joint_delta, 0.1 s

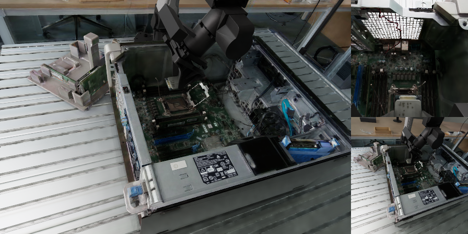R joints 35 104 84 -74 34 92, 296 135 117, 28 -49 -83, -83 -55 5, 42. Camera 746 186 497, -65 -6 -76, -25 96 15

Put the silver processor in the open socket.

R509507462551495516494
